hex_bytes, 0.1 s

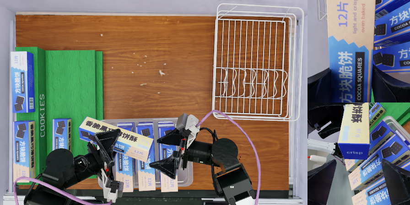R 11 681 -151, -97 21 15, 26 72 65, 81. L -103 692 -119, 82 48 32, -13 69 -71, 52. Camera 971, 0 100 -2, 100 0 0

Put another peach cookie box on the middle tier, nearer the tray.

8098068668008008000AE7FF81880B7F57F67F6DD4
